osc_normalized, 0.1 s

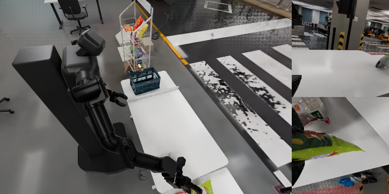R 430 -746 109, 54 -54 -64, 54 -36 76, 47. L 204 48 170, 78 -59 -21, -27 -1 -96, 81. Camera 103 -732 1139, 22 61 -76, 94 -34 0

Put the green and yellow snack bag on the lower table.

[-0.002, 0.003, -0.045, 0.000, 0.000, 0.000, 0.14, 0.000, 0.000, 0.000, 0.000, 0.000, 0.000, -0.69]
